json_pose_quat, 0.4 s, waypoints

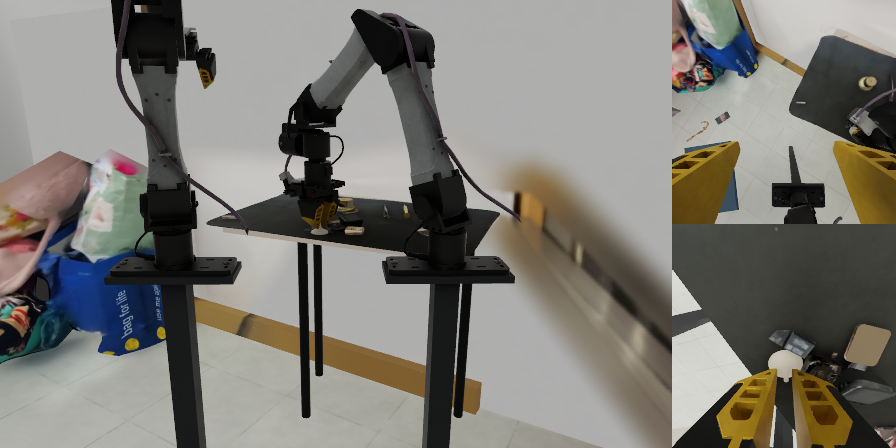R 250 -6 25, 0 -1 -100, 67 -74 1, 14. L 273 277 319, 49 0 -87, 1 -100 0, 94. Camera -806 -43 312, 96 0 -27, 0 -100 0
{"right": {"position": [0.250, -0.006, 0.025], "rotation": [0.005, 0.933, 0.361, -0.003], "gripper": 0.014}, "left": {"position": [0.273, 0.277, 0.319], "rotation": [0.000, 0.967, 0.004, 0.256], "gripper": 0.094}}

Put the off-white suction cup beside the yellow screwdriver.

{"right": {"position": [0.250, -0.006, 0.055], "rotation": [-0.007, 0.933, 0.360, 0.031], "gripper": 0.001}, "left": {"rotation": [0.000, 0.967, 0.004, 0.257]}}
